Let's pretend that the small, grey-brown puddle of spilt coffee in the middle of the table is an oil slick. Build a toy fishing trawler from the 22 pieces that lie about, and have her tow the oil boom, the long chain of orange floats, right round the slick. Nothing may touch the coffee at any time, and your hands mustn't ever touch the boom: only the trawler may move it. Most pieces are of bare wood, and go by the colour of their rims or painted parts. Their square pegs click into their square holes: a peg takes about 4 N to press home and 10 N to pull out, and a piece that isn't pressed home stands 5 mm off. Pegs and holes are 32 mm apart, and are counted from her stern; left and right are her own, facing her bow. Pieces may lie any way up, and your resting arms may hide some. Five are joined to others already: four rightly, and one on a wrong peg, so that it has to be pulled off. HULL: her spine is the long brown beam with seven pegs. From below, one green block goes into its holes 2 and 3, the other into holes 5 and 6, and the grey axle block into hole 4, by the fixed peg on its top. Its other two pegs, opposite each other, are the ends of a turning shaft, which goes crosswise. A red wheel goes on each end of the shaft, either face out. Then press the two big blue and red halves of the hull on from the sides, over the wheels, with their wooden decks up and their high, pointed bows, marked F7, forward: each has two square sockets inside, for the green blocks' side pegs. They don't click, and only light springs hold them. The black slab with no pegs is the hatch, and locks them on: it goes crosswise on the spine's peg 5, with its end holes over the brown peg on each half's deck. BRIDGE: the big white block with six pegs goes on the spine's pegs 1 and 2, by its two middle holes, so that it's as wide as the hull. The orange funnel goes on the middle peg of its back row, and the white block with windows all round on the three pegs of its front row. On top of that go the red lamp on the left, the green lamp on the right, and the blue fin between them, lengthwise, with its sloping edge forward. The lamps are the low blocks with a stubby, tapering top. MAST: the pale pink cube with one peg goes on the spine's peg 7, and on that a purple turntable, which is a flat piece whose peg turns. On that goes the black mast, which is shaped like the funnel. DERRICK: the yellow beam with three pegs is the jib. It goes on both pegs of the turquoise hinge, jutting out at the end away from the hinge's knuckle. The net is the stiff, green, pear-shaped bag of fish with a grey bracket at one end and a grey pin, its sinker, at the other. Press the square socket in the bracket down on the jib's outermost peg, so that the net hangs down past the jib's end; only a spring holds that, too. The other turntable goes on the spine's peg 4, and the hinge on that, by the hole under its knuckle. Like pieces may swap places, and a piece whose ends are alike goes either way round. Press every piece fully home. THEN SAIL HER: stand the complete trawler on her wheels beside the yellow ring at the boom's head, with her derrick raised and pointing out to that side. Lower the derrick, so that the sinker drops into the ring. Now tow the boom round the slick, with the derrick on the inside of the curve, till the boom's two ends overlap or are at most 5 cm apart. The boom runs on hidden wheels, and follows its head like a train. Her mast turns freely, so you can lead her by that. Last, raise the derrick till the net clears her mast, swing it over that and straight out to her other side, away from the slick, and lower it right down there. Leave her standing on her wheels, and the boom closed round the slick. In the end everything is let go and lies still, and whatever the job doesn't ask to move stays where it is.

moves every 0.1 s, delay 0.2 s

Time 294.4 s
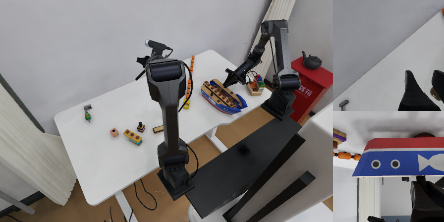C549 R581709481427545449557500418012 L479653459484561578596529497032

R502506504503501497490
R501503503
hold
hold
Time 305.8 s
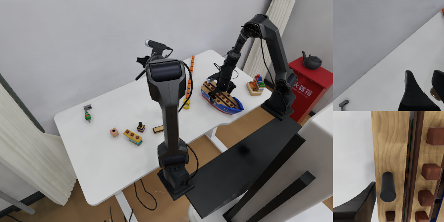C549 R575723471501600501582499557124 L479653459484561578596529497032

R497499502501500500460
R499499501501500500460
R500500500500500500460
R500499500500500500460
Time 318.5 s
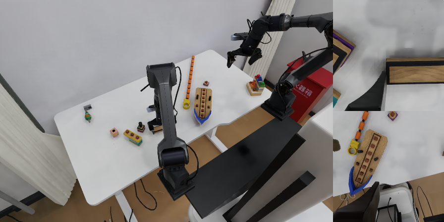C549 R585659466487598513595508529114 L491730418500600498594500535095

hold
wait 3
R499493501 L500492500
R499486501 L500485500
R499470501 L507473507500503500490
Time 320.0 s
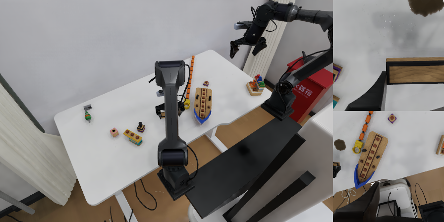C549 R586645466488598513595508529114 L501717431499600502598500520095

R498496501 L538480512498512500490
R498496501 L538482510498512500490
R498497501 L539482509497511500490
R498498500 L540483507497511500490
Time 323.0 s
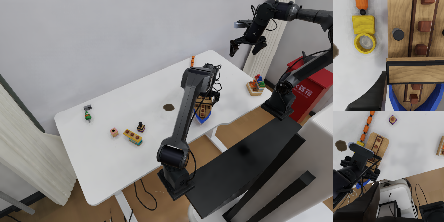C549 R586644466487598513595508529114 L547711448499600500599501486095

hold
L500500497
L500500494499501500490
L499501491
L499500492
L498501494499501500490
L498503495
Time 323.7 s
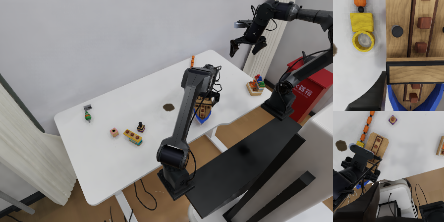C549 R586644466487598513595508529114 L547712447498600499599501486095

L499502496
L499501497
L499499498
L499499498
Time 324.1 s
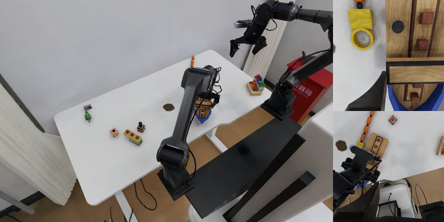C549 R586644466487598513595508529114 L547713446498600499599501486095

L499499498
L499499498
L499499498
L499499499
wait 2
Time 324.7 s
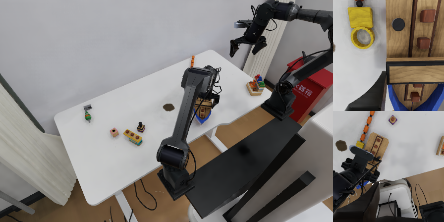C549 R586644466487598513595508529114 L546713445498600498599502486095

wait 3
L500501500
L501501500
hold
hold
L500502500
L500503500
L500503500
L499503500
L499505500
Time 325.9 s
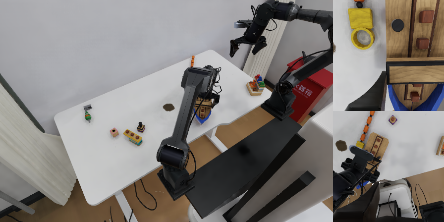C549 R586644466487598513595508529114 L546713446498600499599501485095

L499507500
L499506500
L499506499
L499505499
L499505499
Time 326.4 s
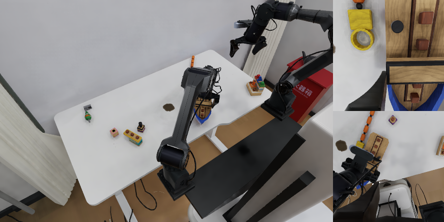C549 R586644466487598513595508529114 L547713446499600499599501485095

L499505499
L499505499
L499504499
L499503500
L499503500
L499503500
L499502500
L500502500
L499502500
L499502499
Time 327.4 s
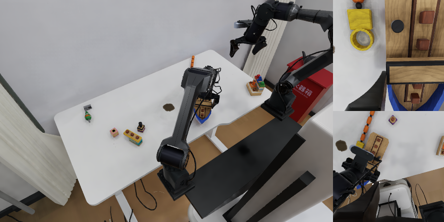C549 R586644466487598513595508529114 L547713446499600499599501485095

L499502499
L499502499
L499502499
hold
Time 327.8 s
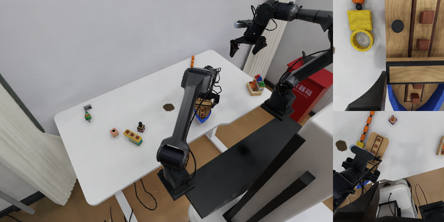C549 R586644466487598513595508529114 L547713446499600499599501485095

L500496501
L500496501
L499500500499501499490
L499504498
L497508495497501500490
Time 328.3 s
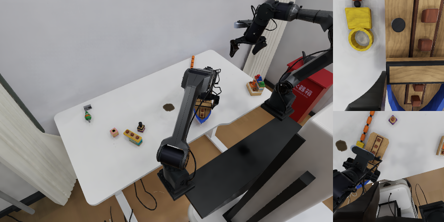C549 R586644466487598513595508529114 L547715446498600499599501485095

L496512492496500501490
L495515489495500501490
L495517488495500501490
L495516489495500501490
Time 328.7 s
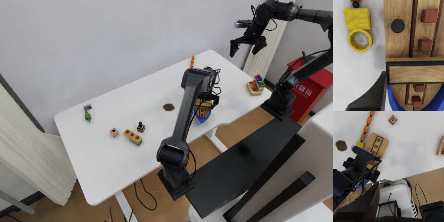C549 R586644466487598513595508529114 L546715445499600498599501483095

L495514489496500501490
L495514489496500502490
L495514489496499502490
L495514488495499502490
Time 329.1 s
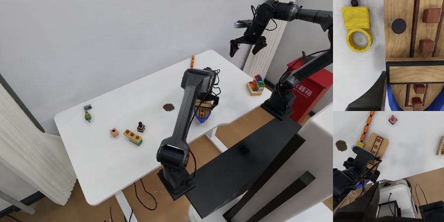C549 R586644466487598513595508529114 L546716445499600498599500483095

L497508492497500501490
L498503496498500500490
L498504496
L498505496
L498505496
L498504496
L498504496
L498505496
L498504496
L498504497
L498504497
L499504497
L499503497
L499503497
L499503497
L499503497
L499503497
L499503497
L499503497
L499503497
L501498501501500500490
L502493504
L501494504502500500522
L501495503502499500522
L501495503502499500517
L503491505
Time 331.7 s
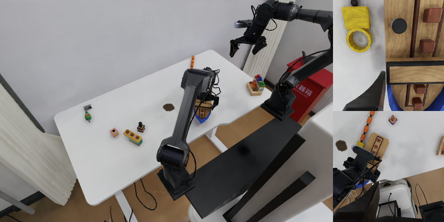C549 R586644466487598513595508529114 L546717445499600497599500483106

L504489507503500499500
L504489507503500499500
L504490506503500499500
L504490506503500499500
L504491506
L503493504
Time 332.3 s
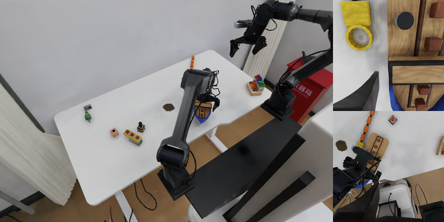C549 R586644466487598513595508529114 L545717444499600496599500484115

L503496503
L503498502
L502499501
hold
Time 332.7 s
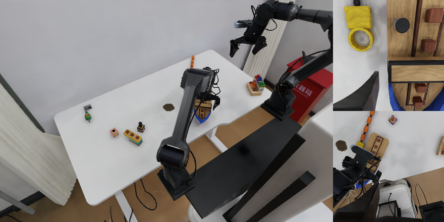C549 R586644466487598513595508529114 L546716445500600497599500484115

hold
hold
R495504507499503500460 L500492500
R489507514499505499460 L500485500
R482514522498508499460 L497476500
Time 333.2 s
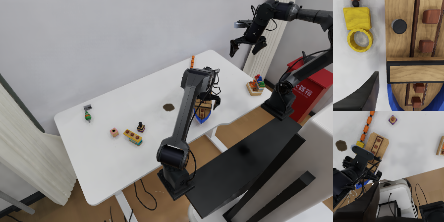C549 R585644466487598513595508529107 L546715446500600498599500484115

R477518528498510500462 L492471498
R474521532498512501475 L489469498499499501500
R481515525499509501491 L490480497
R482517525499509501500 L482482495498497501500
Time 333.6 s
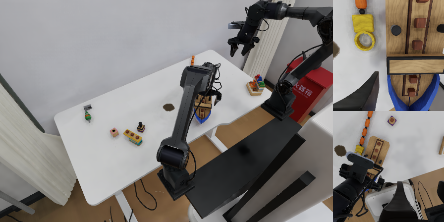C549 R580649471491599510597507521048 L546707447501600500599499484115

R482521527499510501500 L474481495498496500500
R479526531498512501500 L468476495499495500500
R483521525499510501500 L473482495498496501500
R484522524499510501500 L474483492498497501500
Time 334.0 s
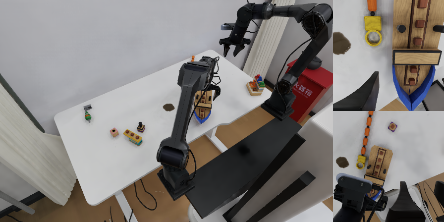C549 R575654478493599509599506513044 L544699448501600501599499486115

R485526525499511501500 L473482489498497500500
R484531528499512501500 L469478489498496500500
R487525523499509501500 L474483491498496500500
R488526522499509501500 L475483489498496500500
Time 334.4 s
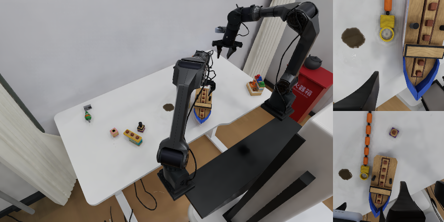C549 R569662485494600507600505502044 L536691448501600503600499491115

R488530523499510501500 L474482486498496500500
R488535525499512500500 L471479484498495500500
R491528521499509500500 L476484487498496500500
R493529520499509501500 L476485485498496500500
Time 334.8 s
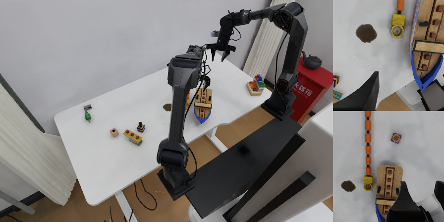C549 R564673492496600505599504491044 L527682446501600505600499496115

R493532520500510501500 L475484482498496500500
R492538522499511501500 L471481480498495499500
R494530518500509501500 L477486483498496499500
R496531517500509500500 L477486482498496499500
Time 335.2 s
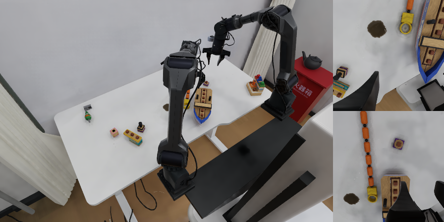C549 R562682497497600504598503483044 L521675444500600507600500501115

R497534517500510500500 L477485479498496500500
R497540519499511500500 L474482476498495500500
R499532515499508500500 L479487480498496500500
R500531513500508500500 L480489479498496500500
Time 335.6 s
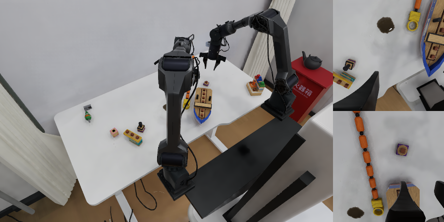C549 R559695501499600502596502472044 L512667439500600509600499506115

R500529512500508501500 L482491479498497499500
R500529512500508501500 L482491479498497499500
R501526511500507501500 L484493481498497499500
R501521510500506501500 L488496483498497499500
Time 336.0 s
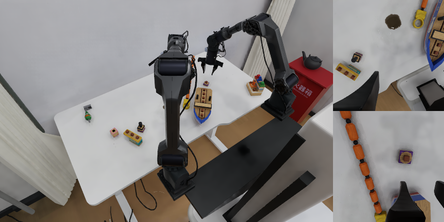C549 R559705504500600501593500464044 L506661434500599510599499511115

R501515508500505501500 L491499486497498499500
R501512507501504501500 L493500487497499500500
R502511506501504500500 L494501488497499500500
R502511506501504500500 L494502488497499499500
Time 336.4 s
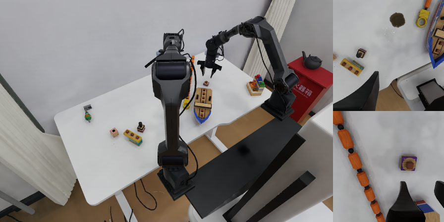C549 R559712506501600500592499460044 L502657431500599511599499514115

R502510505500503500500 L494502489497499499500
R502510505500503500500 L494502489
R503510506 L494502489497499499500
R503508506 L496503490
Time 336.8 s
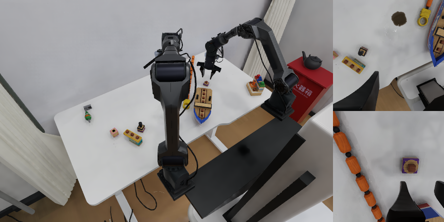C549 R559715506501600499590499457044 L501656429499599512599499515115

R503505505 L497504492
R502503505 L498505493
R502502504 L499505494
R502502504 L499505494
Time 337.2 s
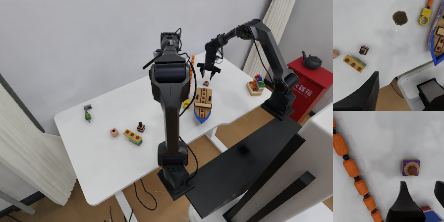C549 R559717506501600499590498456044 L500655428499599512599499515115

R502502504 L499506494
R502502503 L499505495
R502501502 L499503497
L500502498
hold
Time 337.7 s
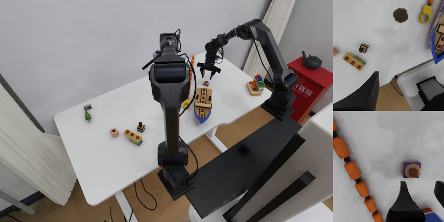C549 R559717507501600500590499455044 L500656427500600510599498515115

hold
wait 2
R501507500
R501515501
R501520501
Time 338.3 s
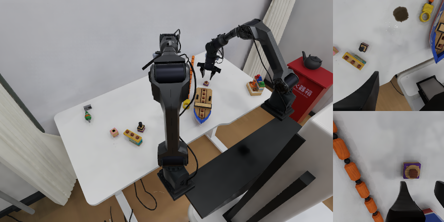C549 R559717508501600500589499455044 L500656426500600509599498515115

R500520502
R499517503
R499513503
R499511503
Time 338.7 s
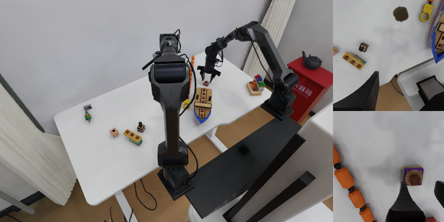C549 R560723507501600499589498455044 L500656426500600509599498515115

R499509502
R498508502
R498508502
R498508502
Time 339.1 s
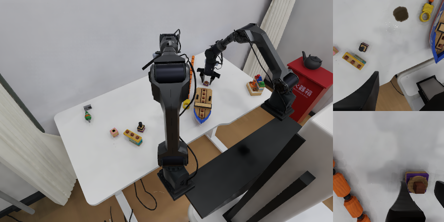C549 R560728508501600499589499455044 L500656426500600509599498515115

R499505501
R499502501
hold
hold
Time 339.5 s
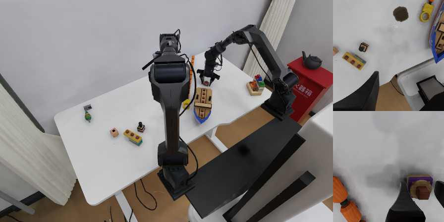C549 R560730508501600499589499455044 L500656426500600509599498515115

hold
R499500501501500501460
R499500501501500501460
R500500500500500500470
R500500500500500500470
